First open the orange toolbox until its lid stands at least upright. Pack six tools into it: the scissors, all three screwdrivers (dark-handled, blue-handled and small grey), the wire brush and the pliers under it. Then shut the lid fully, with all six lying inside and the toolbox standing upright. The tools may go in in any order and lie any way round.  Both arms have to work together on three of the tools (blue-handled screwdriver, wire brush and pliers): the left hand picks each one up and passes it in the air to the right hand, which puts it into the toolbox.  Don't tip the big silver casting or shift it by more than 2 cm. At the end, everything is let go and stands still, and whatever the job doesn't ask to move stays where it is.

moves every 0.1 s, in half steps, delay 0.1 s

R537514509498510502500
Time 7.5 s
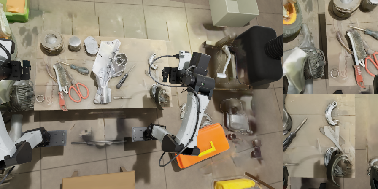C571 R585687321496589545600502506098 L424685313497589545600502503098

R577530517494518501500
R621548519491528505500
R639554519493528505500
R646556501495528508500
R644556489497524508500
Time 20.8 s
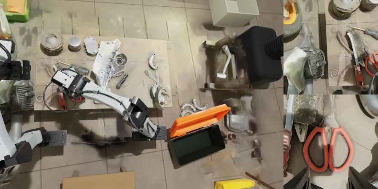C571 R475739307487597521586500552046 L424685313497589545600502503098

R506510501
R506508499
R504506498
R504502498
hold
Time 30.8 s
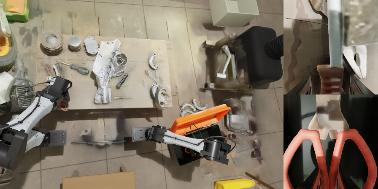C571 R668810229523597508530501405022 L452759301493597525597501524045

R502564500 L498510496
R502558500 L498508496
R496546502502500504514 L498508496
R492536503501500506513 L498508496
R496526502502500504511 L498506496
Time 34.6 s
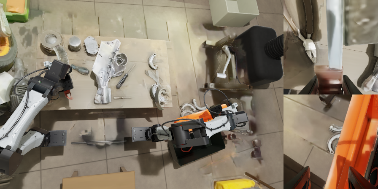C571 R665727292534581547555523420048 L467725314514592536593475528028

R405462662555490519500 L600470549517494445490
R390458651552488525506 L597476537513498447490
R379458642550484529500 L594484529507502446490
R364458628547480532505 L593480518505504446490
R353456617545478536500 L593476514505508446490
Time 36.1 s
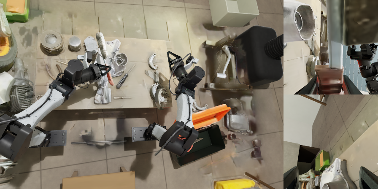C571 R582703351453523585538592496075 L516708326588526540526404506028

R317468435492444547505 L544458432497538466490
R324468422488442545500 L541462427497540468490
R332472404484440543506 L532466431498538474490
R341474393480438540505 L524472434498536478490
R365480389477442534505 L514480453499524488490
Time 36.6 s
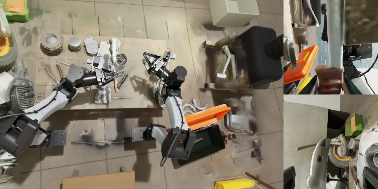C571 R547696338419507559512599506083 L523702316598505521505400502028

R387486393475446528500 L509486469499516494490
R431492423480464518500 L506488480502510496490
R464498453485480511500 L503486486504506496490
R486500473491492505500 L503486488506506497490
R490500477496496504500 L503484488506504497490
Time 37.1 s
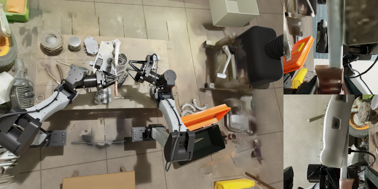C571 R534694328408501539500600497086 L524702313599504516503400505028

R490500479 L503486490506504499490
R492500481 L501488494506502499490
R493496487 L498488496
R497498494 L498488498
L498490498
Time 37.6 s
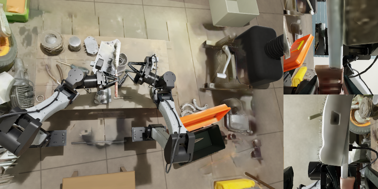C571 R532694325407501538499600496086 L524702312599503514503400504028

L498490498
L498490498
L500492500
hold
hold
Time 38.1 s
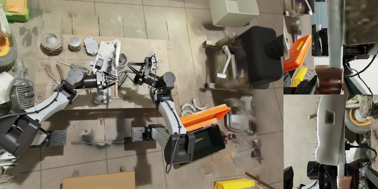C571 R532694325407501537499600496086 L524700312599502514502400502028

hold
R483502507
R465504515
R449506526
R444510539498506500500
R450498544500508500500
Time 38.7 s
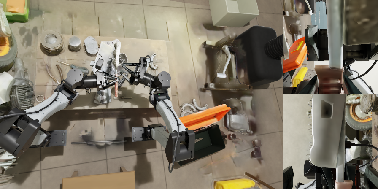C571 R524696324406501534499600495086 L524700311599502514502400502028

R458486546504510500500
R468482543504510500500
R474484540504508500500
R487484533504508500500
R493484528504506500500
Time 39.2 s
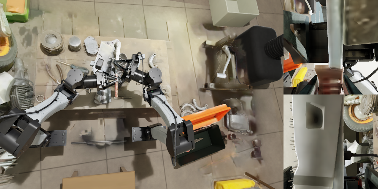C571 R517697328406502535500600494086 L524700311599502514502400502028

R498484522506506501500
R498484520504504500500
R498486520
R498486520
R499490516
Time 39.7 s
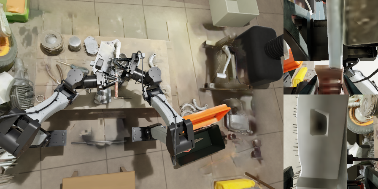C571 R517695330407501537499600496086 L524700311599502514502400502028

R499496510
R500500504
hold
hold
hold
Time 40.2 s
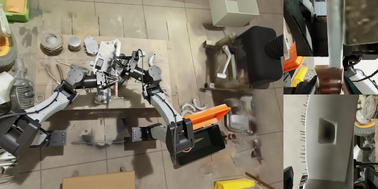C571 R517695331407501537499600497086 L524700311599502514502400502028

R500502500500500500460
R500500500500500500460
R500500500500500500460
R500500500500500500460
R500500500500500500460
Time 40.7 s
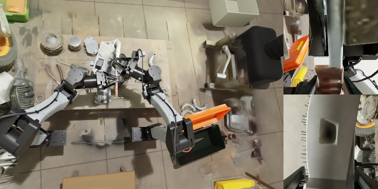C571 R517695331407501538499600497057 L524700312599503514502400502028

R500500500500500500460
L498500500500500500528
L496500500500500500528
L496500500500500500522
R500496498 L492506497
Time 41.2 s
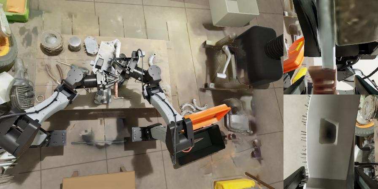C571 R517695331407501538500600496057 L524699312599502514502400501055

R541498496502504498490 L474506496
R579500495504510496490 L456508494
R620506529509526487490 L432512496496498504500
R637516559516540479490 L414524500491496505500
R644524575517546471490 L421538527487486515500
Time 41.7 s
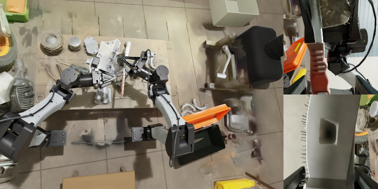C571 R530696336412505548503600495057 L518696312599499516500400498055

R649518582519550466490 L437550551480476520500
R660514579520552460490 L451550572484468527500
R670510574520552456490 L458534589490462527500
R677514558516550453490 L455530596495458532506
R681516547512548451490 L449540598493456537506
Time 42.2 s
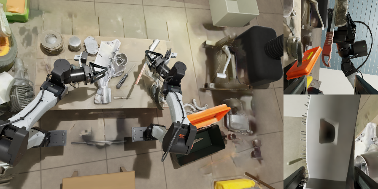C571 R565704351440522577525596492057 L508701324593518531515402511057

R682518527507546450490 L440554591490456541505
R686518513503544450490 L432560586490458545500
R685518495497542449490 L425560576490460549500
R684518483493538449490 L420560567489464551500
R682518466488536451490 L413556554489466553505
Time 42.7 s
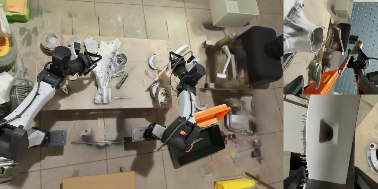C571 R602712353475540588546585474057 L498707337575546548538411526062

R681518454486534451490 L405556546487470555505
R673520435480530454490 L401554533485474557500
R668520421476528456490 L397550525485476557500
R657518406472526457490 L394546513483480559500
R652518395470524459490 L393542504480482560500
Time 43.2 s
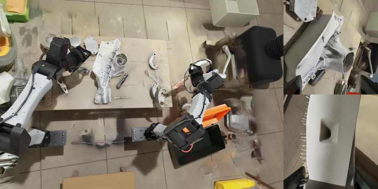C571 R636719338507558581555565448057 L482712340548572550561432541066

R639518382467520463490 L390536494478486560506
R632518371463518467490 L389532486476490560506
R617518360460516472490 L388528478475492558500
R608516353460514474490 L388526472475496558500
R591516342458510480490 L389532466471498558500
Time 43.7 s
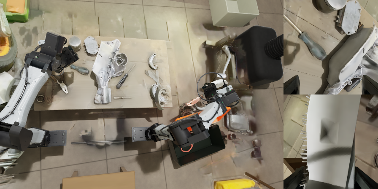C571 R661725311528574560553540425057 L465713335517591538578463551072

R577516334455508484490 L389534460469500557500
R564516331457506488490 L401562465469502553505
R554516326457504492490 L410584470472502548505
R546526325458504500490 L432614472475500534500
R542534325462504503490 L450636471478498522500
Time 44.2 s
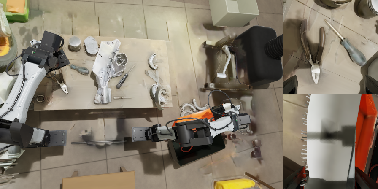C571 R672730275533588534547516413057 L451720330493596528586492551076

R543556333465504507490 L463630467481496514500
R543574341471504509490 L467616461481494512500
R552604372479508508490 L471582463483494511500
R560624395485510507490 L473556467483494509500
R563638423494514503490 L474540472485494509500
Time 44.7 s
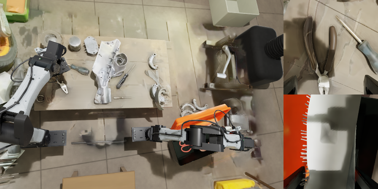C571 R681745248529594516541503409057 L449734329490596526586496550076

R560646439498518502490 L476538474485494507500
R545636452500518500490 L476538474485494507500
R532622459502520502490 L476538474485494507500
R515572469504516502490 L480530480487494507500
R508530479504514500490 L487518487491496505500
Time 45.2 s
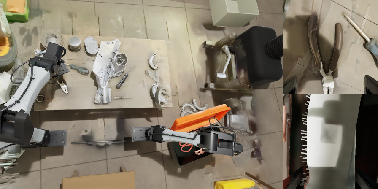C571 R690777238527596511534501406057 L447737327487597522586500551076

R510498483502510496490 L493508491
R513492487503508494490 L495504493
R509492487502508496490 L498502496
R509492487502508496490 L500502496
R507494489502506496490
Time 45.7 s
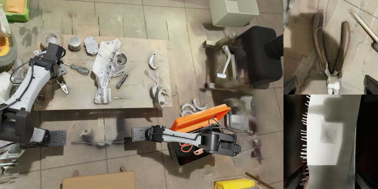C571 R691777237528595510532501405057 L446738326486597520585502552076

R505496494502504498490
hold
hold
hold
hold
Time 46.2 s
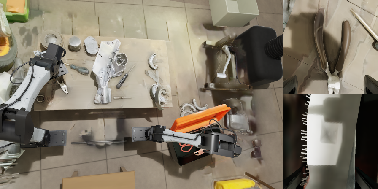C571 R692777236529595510530501405057 L446738325486597519585502552076

hold
R502538496496500498490 L504530500
R503576490490500495490 L506560499500502498500
R493618487486500499490 L506586497
R467652487483500511490 L507592493498504500500
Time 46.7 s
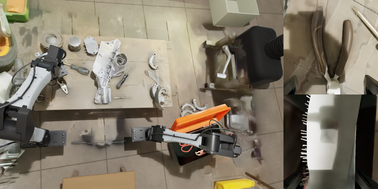C571 R698782234539592508530495405057 L446747325486597520585502553076

R457662486479500514490 L507580495
R459658484477500512490 L506566499
R461632486479498510490 L508542503
R463612491483498511490 L508528503
R474582496487496509490 L508512505
